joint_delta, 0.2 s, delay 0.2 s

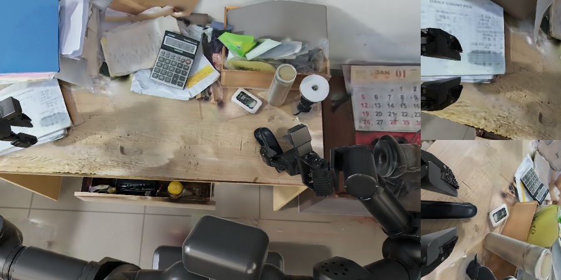R joints -34 -57 19 -132 -117 66 -54, 435 -151 75, 61 35 -71, 50 -87 0, 63. L joints 70 103 65 -51 29 -6 -80, 444 627 50, 22 -28 -93, -90 -42 -9, 35. Camera 69 39 1147, 32 1 -95, 4 -100 0

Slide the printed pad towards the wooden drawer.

R505515512504523496498499 L509497497497504497510499
